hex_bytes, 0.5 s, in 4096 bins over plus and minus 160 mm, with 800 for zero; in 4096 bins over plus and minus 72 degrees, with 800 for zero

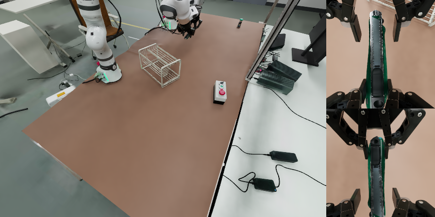R 183 513 1092, 27 83 48, 87 0 -48, 59. L 226 517 1170, -9 98 -16, -87 0 49, 37. Camera 757, -1 80 59, 100 1 0

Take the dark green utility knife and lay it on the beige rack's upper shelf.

8037FF7F6802807806FFF8017FB7FE800800800FFF
